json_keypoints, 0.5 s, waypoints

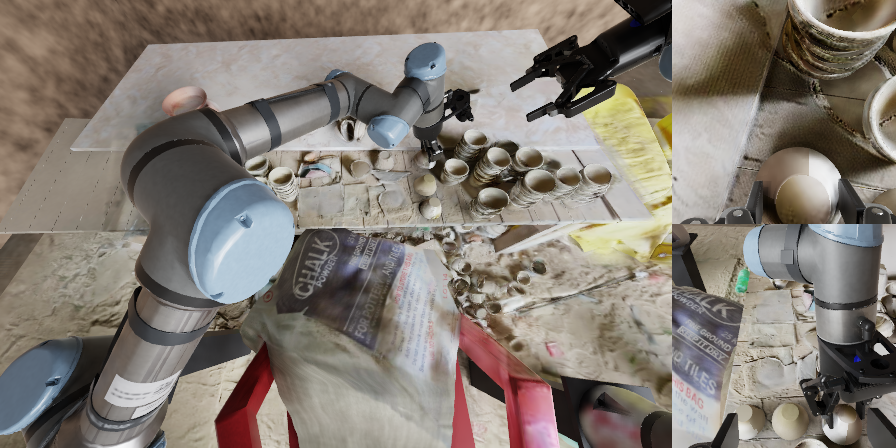R 575 -264 267, -9 74 -67, 99 13 0, 87. L 652 -168 36, 14 -33 -93, -94 -35 -2, 54. Camera 138 39 584, 40 10 -91, 11 -99 -6
{"right": {"points": [586.8, -352.6, 347.4, 522.7, -270.8, 267.1, 628.3, -257.3, 267.2]}, "left": {"points": [634.5, -128.1, 148.0, 616.9, -181.0, 35.4, 686.4, -155.0, 36.8]}}

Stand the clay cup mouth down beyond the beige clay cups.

{"right": {"points": [586.7, -352.5, 348.7, 522.2, -270.8, 268.3, 628.8, -257.1, 268.5]}, "left": {"points": [633.4, -126.8, 175.8, 608.2, -182.6, 63.0, 693.1, -150.9, 64.8]}}
